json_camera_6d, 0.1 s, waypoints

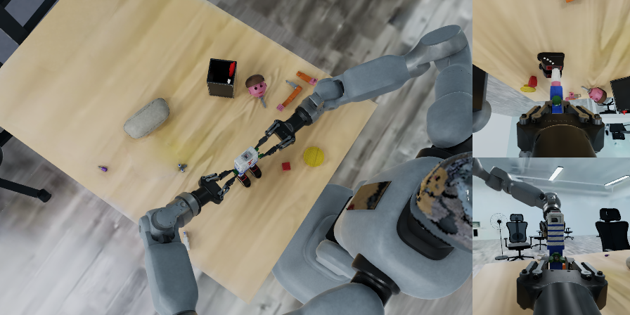R 71 -16 1261, -77 62 -13, -63 -74 21, 31. L -7 50 1243, 65 -44 63, -67 -72 18, 19. Camera 1356, -1 -22 -97
{"right": {"position": [0.071, -0.016, 1.261], "rotation": [-0.037, -0.248, -0.968, -0.635, -0.742, 0.215], "gripper": 0.031}, "left": {"position": [-0.007, 0.050, 1.243], "rotation": [-0.375, 0.533, 0.758, -0.665, -0.724, 0.180], "gripper": 0.019}}

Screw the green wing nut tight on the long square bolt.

{"right": {"position": [0.072, -0.015, 1.261], "rotation": [-0.505, -0.716, -0.482, -0.393, -0.306, 0.867], "gripper": 0.020}, "left": {"position": [-0.007, 0.050, 1.243], "rotation": [-0.374, 0.534, 0.759, -0.661, -0.727, 0.186], "gripper": 0.000}}
